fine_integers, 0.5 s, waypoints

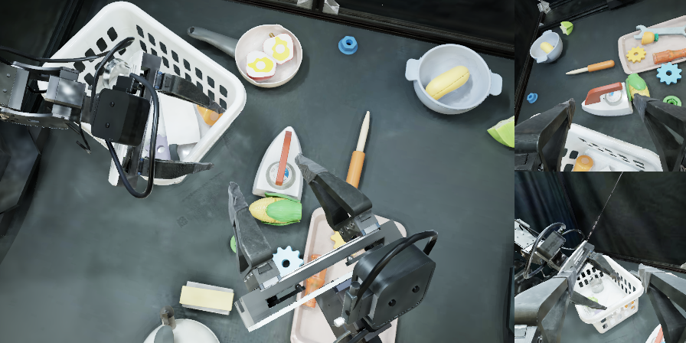R 1 -9 325, 76 65 2, 64 -73 -24, 61. L 77 83 191, 16 -88 -45, -95 -1 -32, 61. Camera -117 -24 719, 30 7 -95, 24 -97 0
149,-877,32465,-17771,-4241,-16630,6060,7674,8275,19123,14787,-17760,12406,6060

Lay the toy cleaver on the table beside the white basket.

145,-870,32447,-17769,-4234,-16627,6060,9697,12892,17856,12114,-24855,8416,6060
